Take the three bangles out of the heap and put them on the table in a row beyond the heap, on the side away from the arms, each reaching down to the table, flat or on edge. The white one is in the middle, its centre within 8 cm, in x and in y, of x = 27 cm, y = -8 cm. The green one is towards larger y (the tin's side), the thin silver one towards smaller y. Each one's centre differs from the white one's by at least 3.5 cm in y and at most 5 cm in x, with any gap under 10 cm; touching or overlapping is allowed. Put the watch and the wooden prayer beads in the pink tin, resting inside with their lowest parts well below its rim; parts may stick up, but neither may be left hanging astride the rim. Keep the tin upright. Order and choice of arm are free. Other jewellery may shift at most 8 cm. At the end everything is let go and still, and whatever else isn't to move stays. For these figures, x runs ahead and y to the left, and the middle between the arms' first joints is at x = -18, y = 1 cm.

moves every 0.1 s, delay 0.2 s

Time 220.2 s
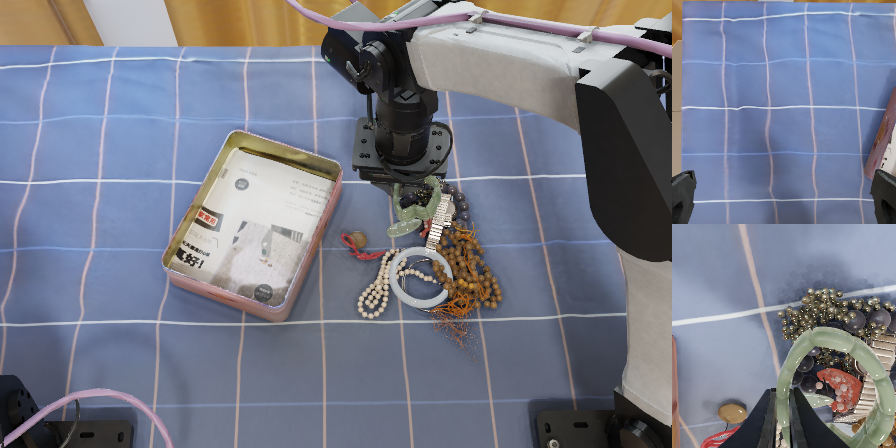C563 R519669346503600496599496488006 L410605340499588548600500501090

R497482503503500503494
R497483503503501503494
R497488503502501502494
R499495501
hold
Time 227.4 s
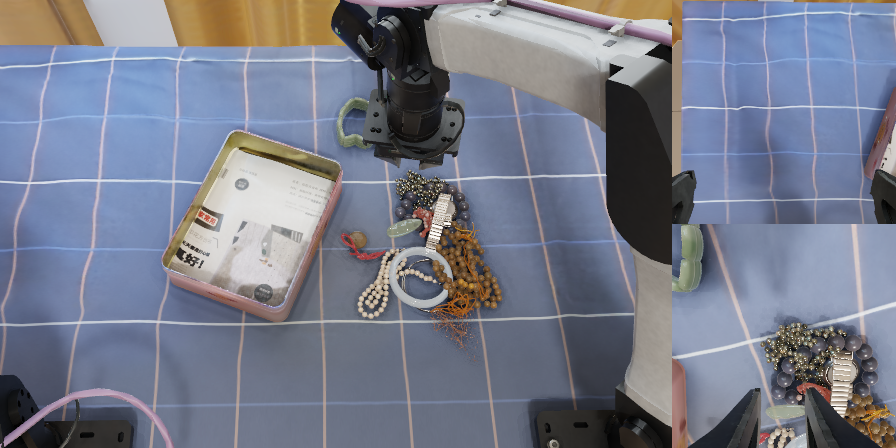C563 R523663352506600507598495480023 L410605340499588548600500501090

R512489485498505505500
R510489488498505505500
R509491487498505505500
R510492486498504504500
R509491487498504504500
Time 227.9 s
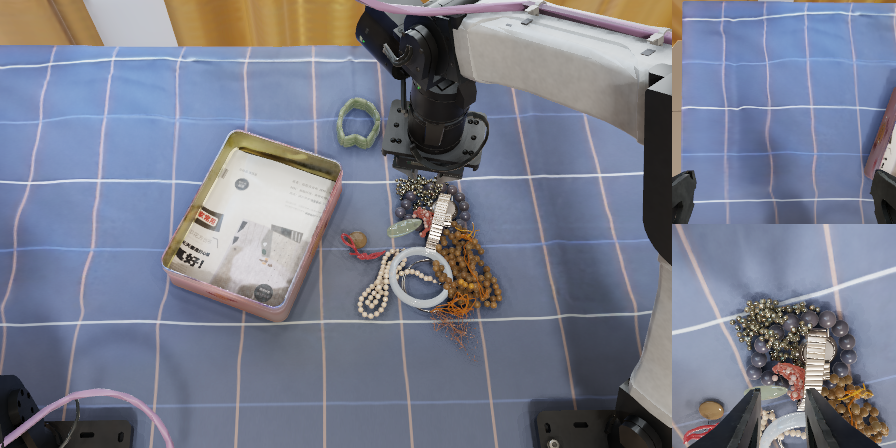C563 R527663347505600503597496478023 L410605340499588548600500501090

R508491490499504504500
R508492489498504504500
R507492490499504504500
R506492491498504504500
R506492491498504504500
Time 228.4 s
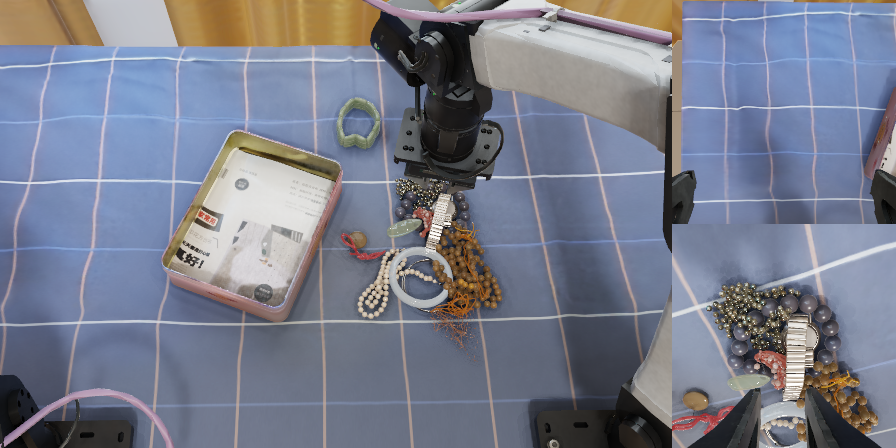C563 R530663344504600501597496476023 L410605340499588548600500501090

R505492493499504503500
R505492492499504503500
R504492493499503503500
R503492493499503503500
R503492494499503503500
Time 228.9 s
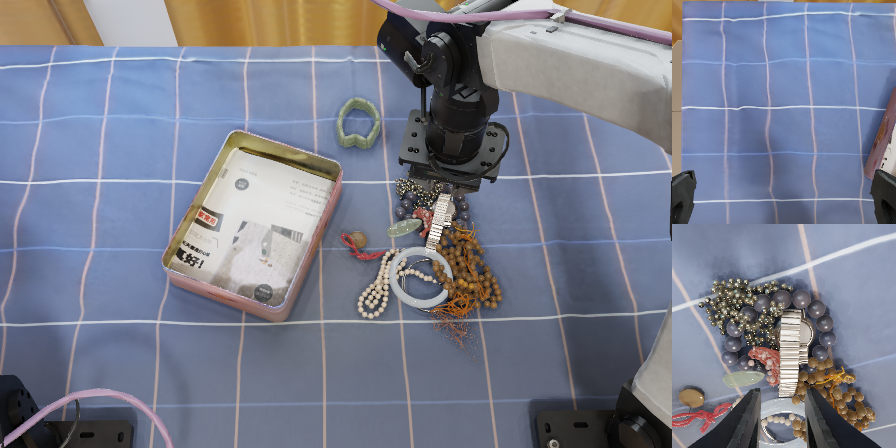C563 R531663343503600500597497475023 L410605340499588548600500501090

R504492494499503503500
R503493495499503502500
R502496496
R501499497
R501501498
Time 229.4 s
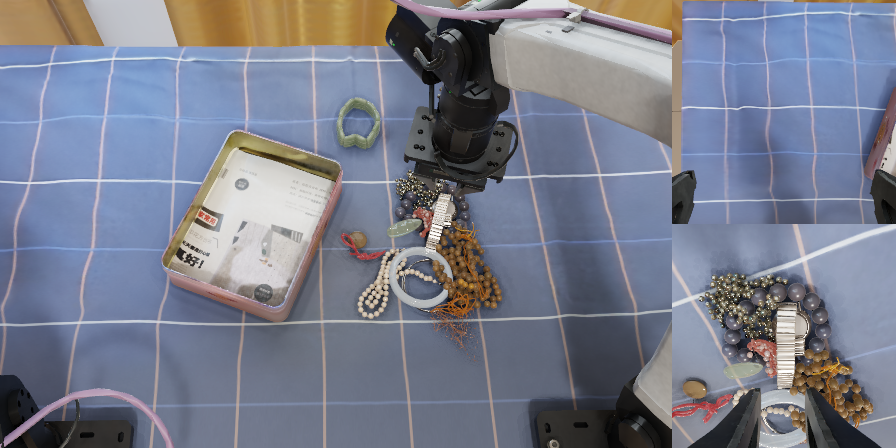C563 R532661342501600499596499473023 L410605340499588548600500501090

hold
hold
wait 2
R500512504
R501525507
R500535508
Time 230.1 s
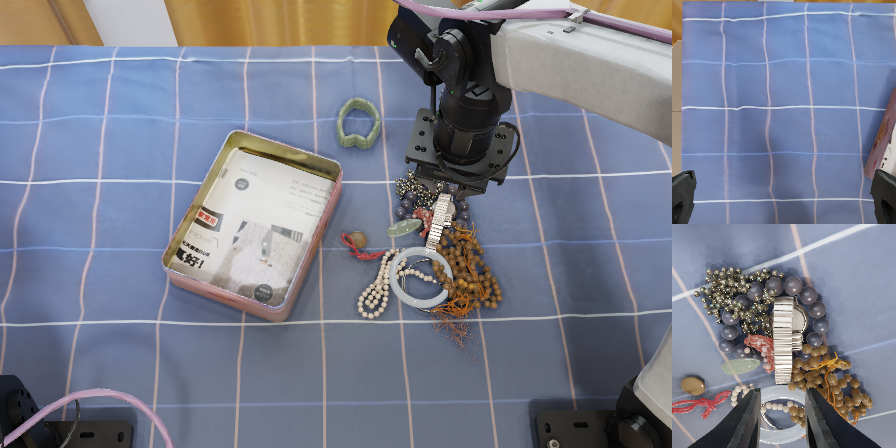C563 R532661341501600498596499472023 L410605340499588548600500501090

R499541508
R497536508
R495529508502498501500
R495518509503498501500
R496513507502498501500
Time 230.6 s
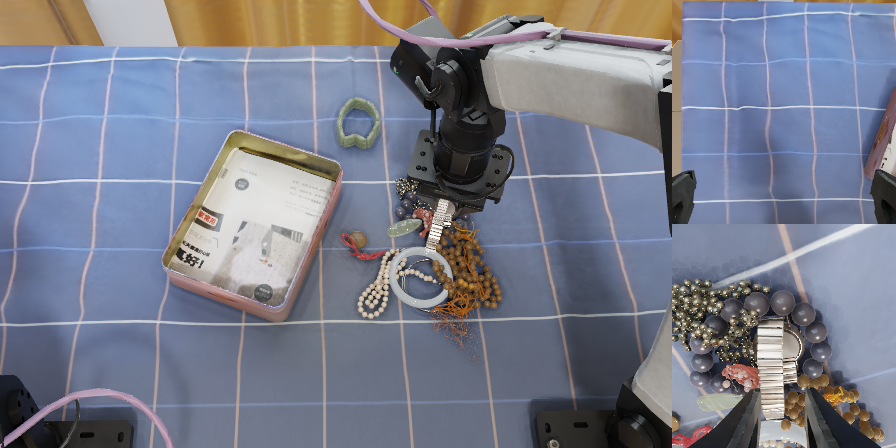C563 R534671341502600497596497471023 L410605340499588548600500501090

R497510505
R498509504
R499509503
R499509502
R499507501500498499477
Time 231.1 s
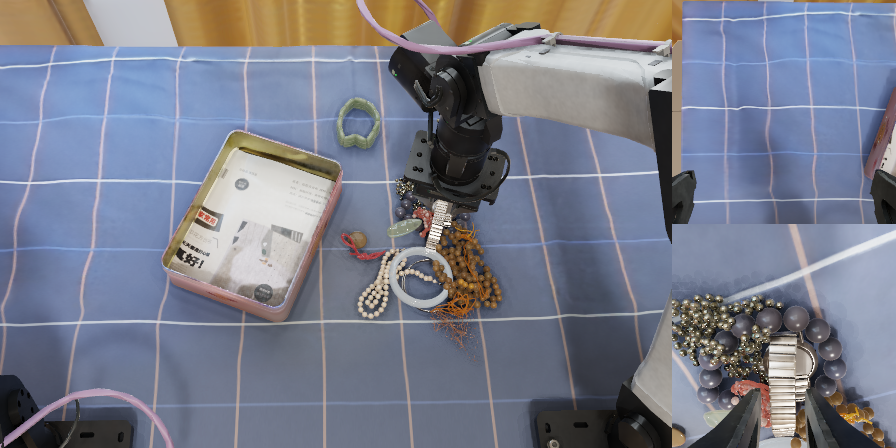C563 R533673342500600499596500471023 L410605340499588548600500501090

R499504501500499500477
R499501501501499500487
R500501501501499500487
R500501500500500500487
R500494500
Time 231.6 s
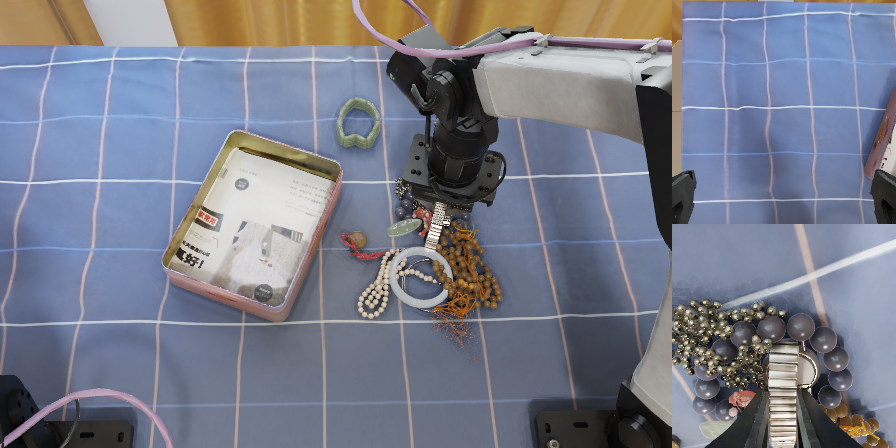C563 R532675343500600499596499472013 L410605340499588548600500501090

R500487500
R499469500
R498452500
R495434501
R493423499
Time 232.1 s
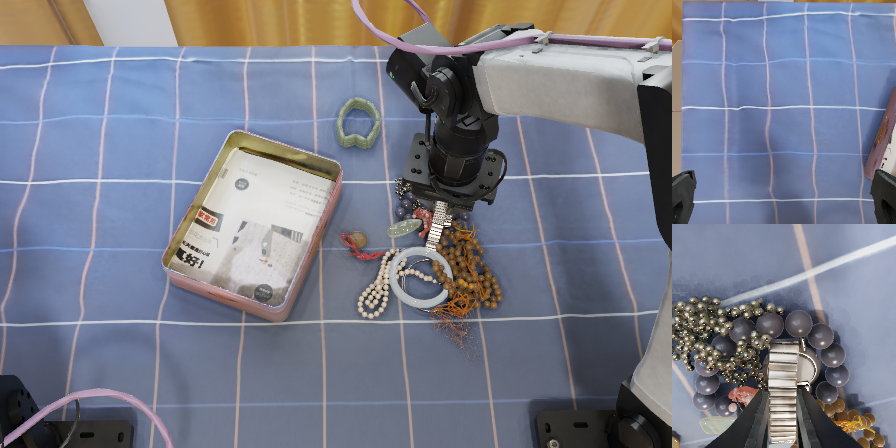C563 R532673343501600498596498472013 L410605340499588548600500501090

R493426495
R492435490
R495452486
R498464486497501498490
R501478487498501498490
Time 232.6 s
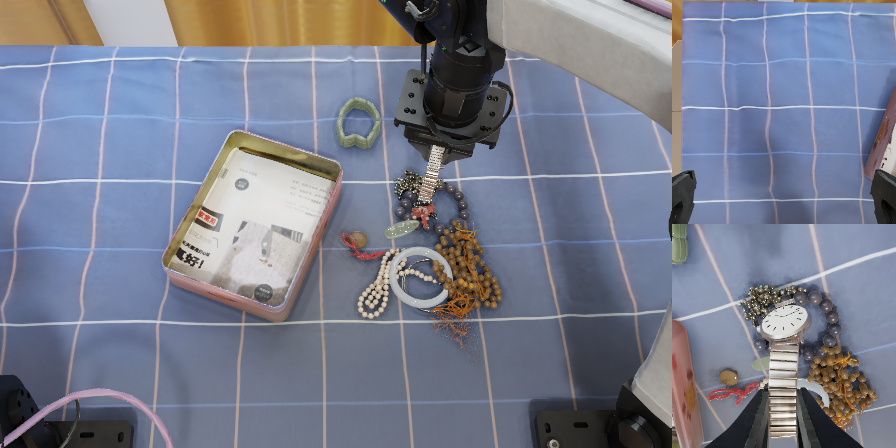C563 R528650347499600501596502473013 L410605340499588548600500501090

R502486490
R501489493
R501489495
R500489496
R499489497
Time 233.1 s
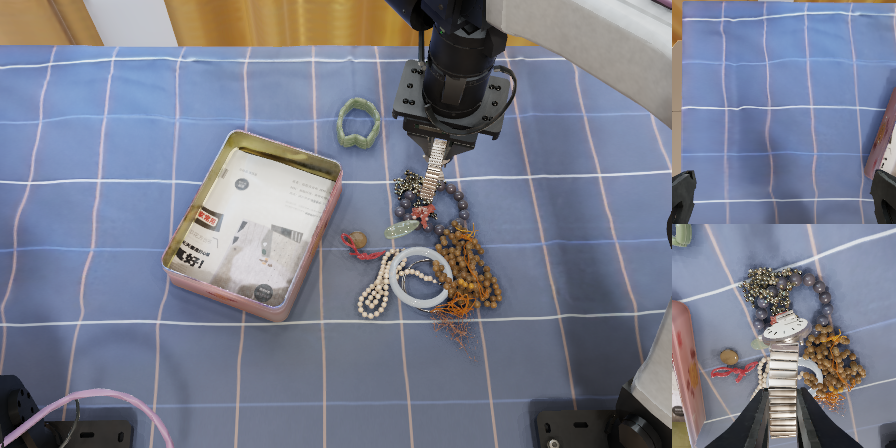C563 R528645344501600498596499474013 L410605340499588548600500501090

R499489498
R499490499
R500493500
R501495500
R500497501
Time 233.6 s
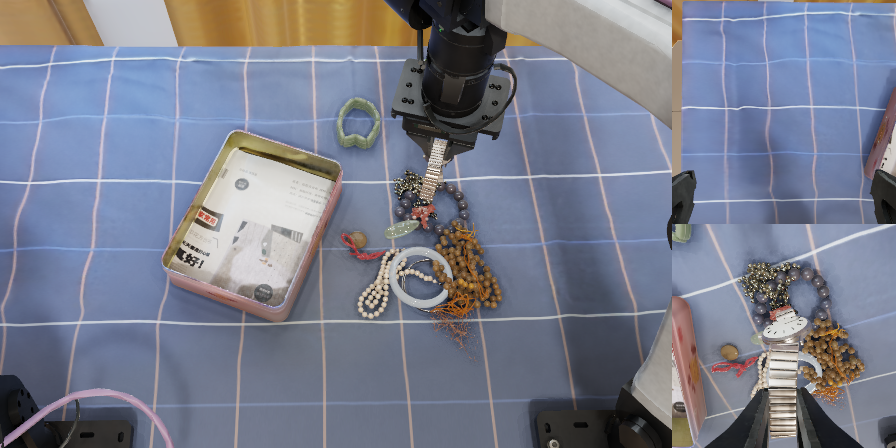C563 R527644343501600498596499473013 L410605340499588548600500501090

hold
hold
hold
hold
hold
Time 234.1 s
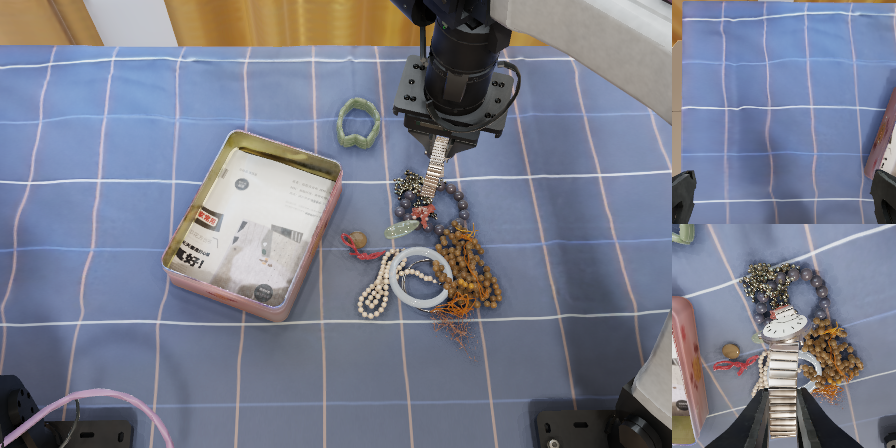C563 R528643343501600499596499472013 L410605340499588548600500501090

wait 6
R487499499500501500490
R474498497
R462499495499502500490
R459505493497504498490
R460509492495505497490
R461509491495506497490
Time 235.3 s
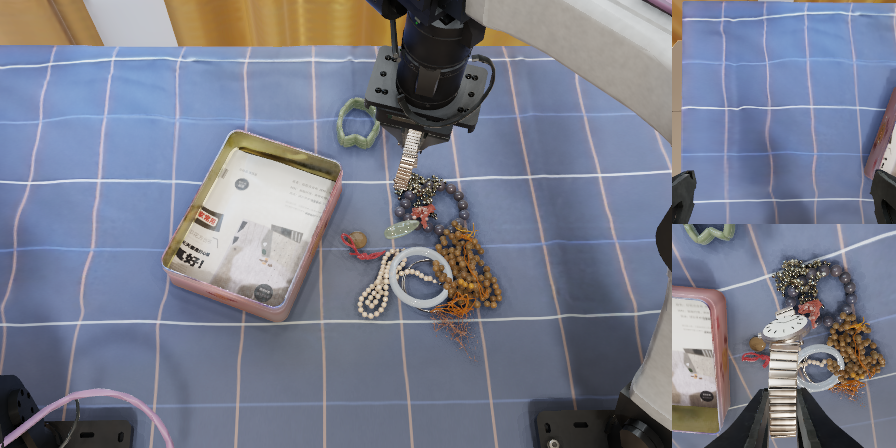C563 R518639343498600503596503474013 L410605340499588548600500501090

R462508491495506497490
R462508490495506496490
R462510490496506496490
R463512489496506496490
R465513488497506499490
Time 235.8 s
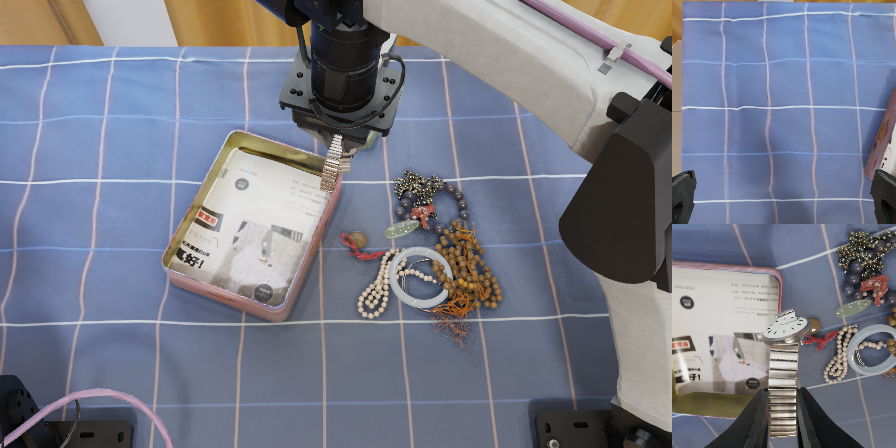C563 R499638342497600504596504471013 L410605340499588548600500501090

R465512490499506502490
R464516491500506504490
R460518494501505506490
R461531497501504505490
R464540499500503504490
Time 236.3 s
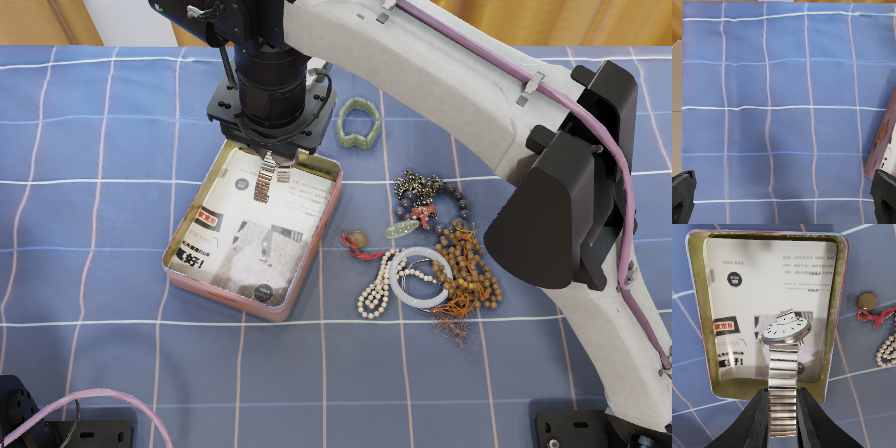C563 R483638338492599506594510468013 L410605340499588548600500501090

R474550502498503500490
R482558503496503496490
R489562503495502494490
R493559502495501493490
R496548500495501494490
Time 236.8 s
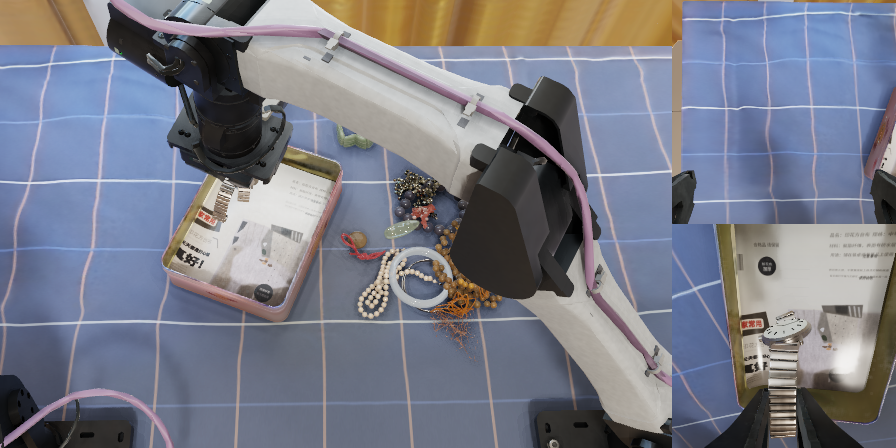C563 R472650338489599507593513466013 L410605340499588548600500501090

R497541500496501495490
R497535499496501495490
R497531499497500496490
R498529498497500496490
R501528497496500496490
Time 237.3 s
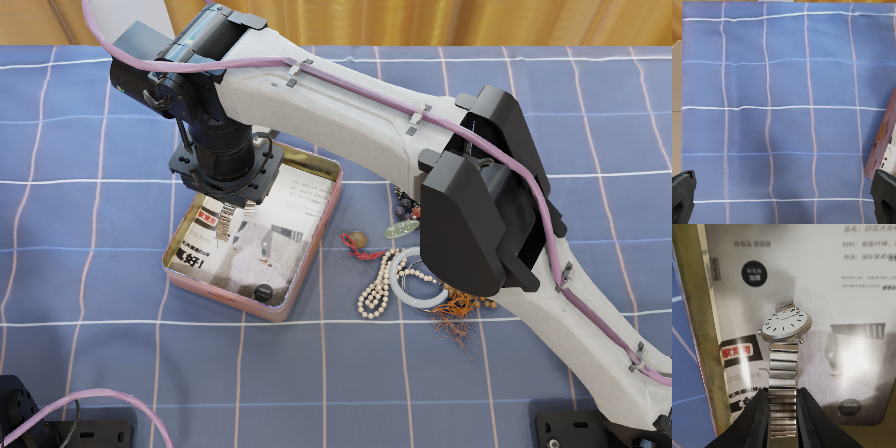C563 R470662339494600504593507465013 L410605340499588548600500501090

R501525497497501496490
R501525498497501496490
R501527498496501495490
R502529498496500495490
R504530496496500494490
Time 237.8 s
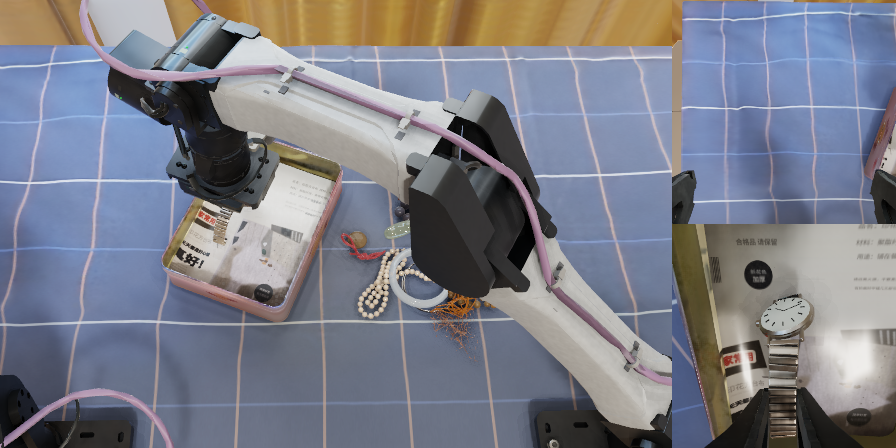C563 R469665339494600504593507465013 L410605340499588548600500501090

R507527495495500494490
R507525494496500494490
R507525494496500494514
R507524494496500494513
R507524494496500494511
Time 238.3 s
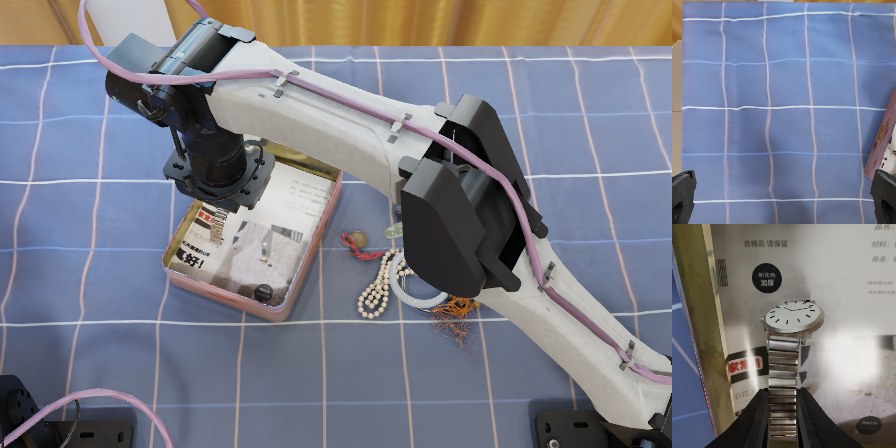C563 R468667340494600504593507465014 L410605340499588548600500501090

R507524494496500494500
R507520495496500495500
R505512496497500496500
R503504497
hold
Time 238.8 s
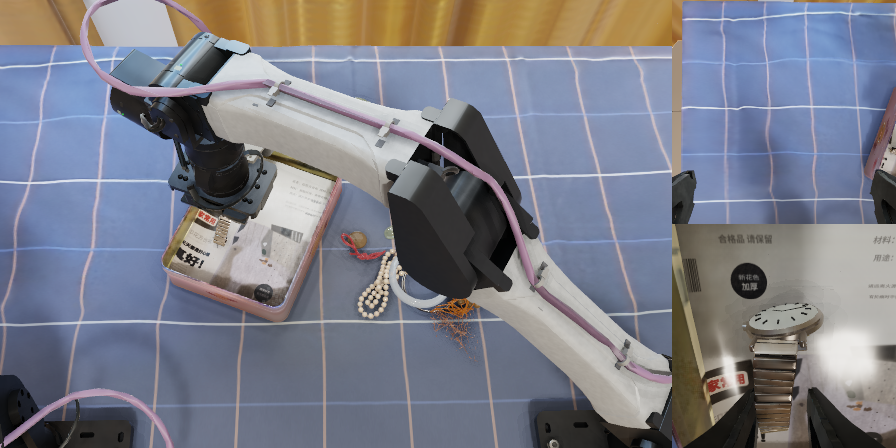C563 R469672339498600501594502465025 L410605340499588548600500501090

R499496500
R498496500
R498496501
R498496501
R498497501
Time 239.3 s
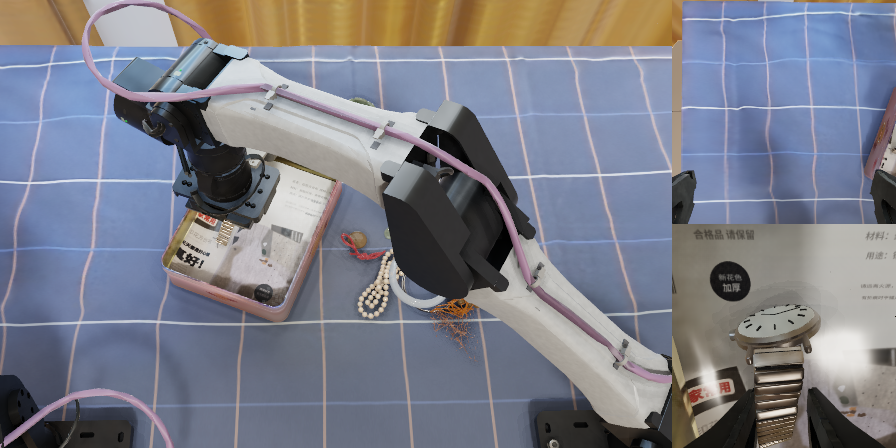C563 R470674338501600500594500465025 L410605340499588548600500501090

hold
hold
hold
R500484501502501503500
R500469501503501506500
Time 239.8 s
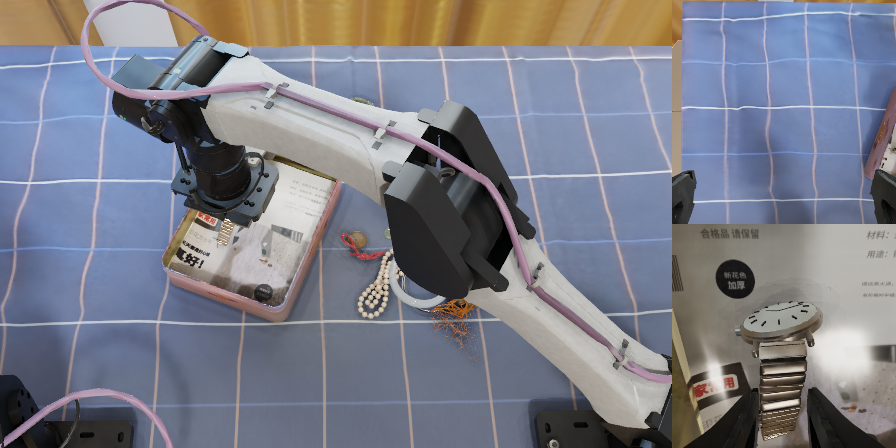C563 R470673338500600500594500465025 L410605340499588548600500501090

R508457500503500506500
R514446500503499505500
R526453501502498502500
R538469499499497498500
R550487498498497496540
R552495500499496497540
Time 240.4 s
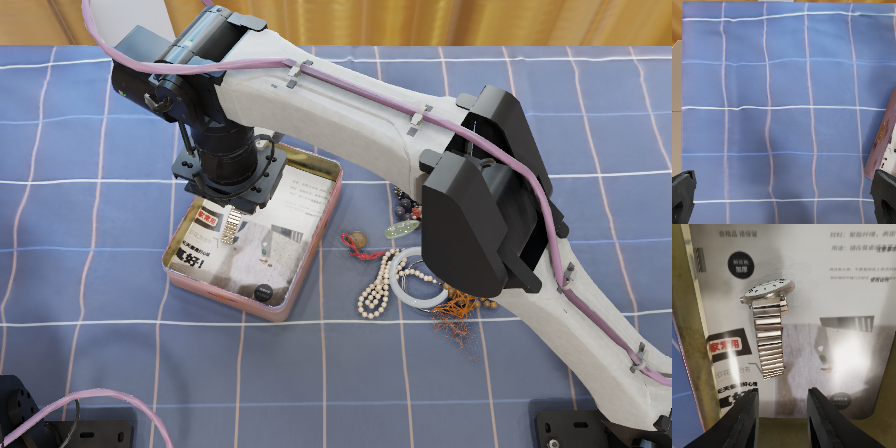C563 R474661336497600502594504465025 L410605340499588548600500501090

R547494501501496501523
R540491504503495505500
R537490505504495506500
R538492505504495506500
R539495504504495505500
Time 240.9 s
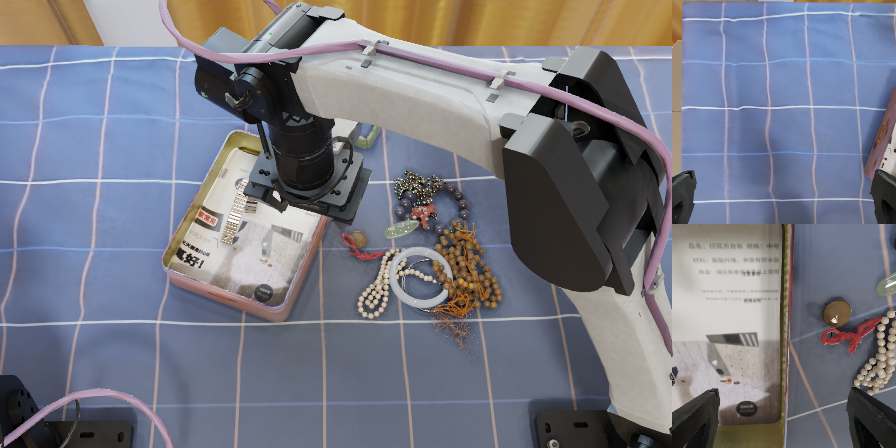C563 R496661333505600496594494467067 L410605340499588548600500501090

R540496503504494504500
R540496503504494504500
R540496503504494504500
R541497503504494504500
R540498502504494503500
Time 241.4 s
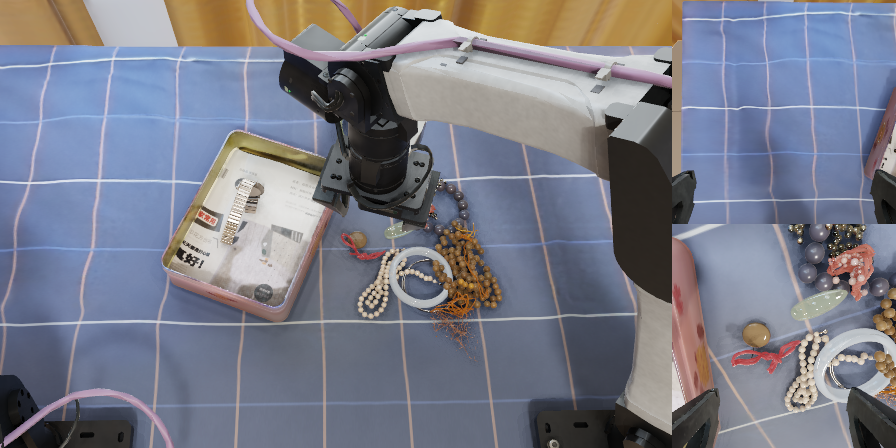C563 R513661332503600496596496471067 L410605340499588548600500501090

R528498503503495503500
R524498503503495503500
R522499502503495502500
R525499500503496502500
R521498501503496502500
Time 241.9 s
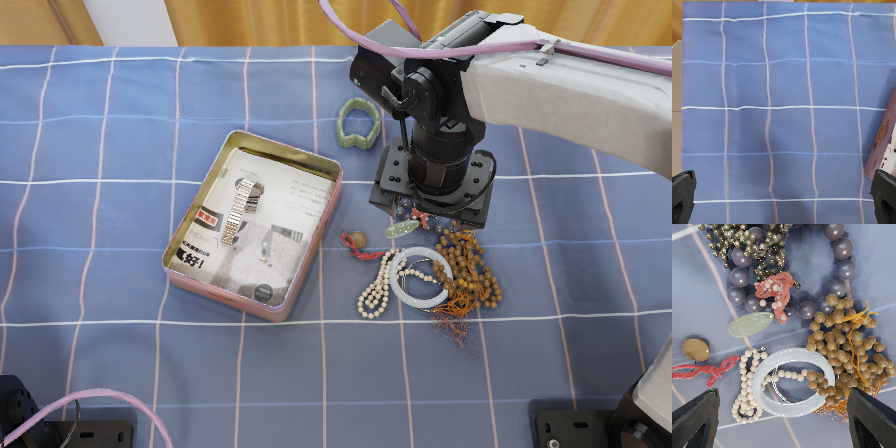C563 R526661332502600497596497474067 L410605340499588548600500501090

R517497502503497502500
R514498502503497502500
R513499501503497501500
R513499500503497501500
R513499501503497501500
